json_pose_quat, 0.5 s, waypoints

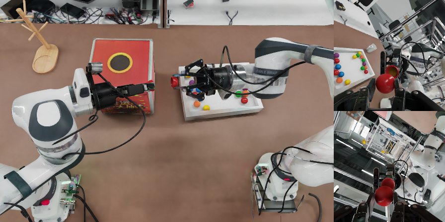R 258 -51 466, -9 99 13, -85 0 -52, 33. L 242 44 476, 30 -92 -26, -45 -37 81, 35. Camera -73 23 1027, 38 -5 -92, -9 -100 2
{"right": {"position": [0.258, -0.051, 0.466], "rotation": [0.641, -0.589, 0.295, 0.394], "gripper": 0.033}, "left": {"position": [0.242, 0.044, 0.476], "rotation": [0.550, 0.786, -0.102, 0.265], "gripper": 0.035}}

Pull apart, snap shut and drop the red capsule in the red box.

{"right": {"position": [0.242, -0.022, 0.477], "rotation": [0.637, -0.582, 0.249, 0.440], "gripper": 0.000}, "left": {"position": [0.236, 0.015, 0.479], "rotation": [0.588, 0.760, -0.137, 0.240], "gripper": 0.000}}
